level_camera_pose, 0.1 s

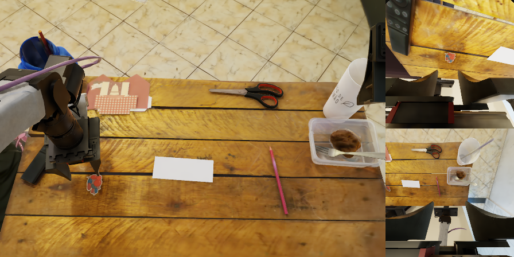R 305 390 265, -1 88 47, 100 1 0, 87. L -225 630 232, 1 100 -1, 98 0 18, 55. Camera 698, 1 88 47, 100 -1 0
R576598316499588547600501500087 L444657308501600499598500518055

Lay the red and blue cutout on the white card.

L445661308501600499598499518054
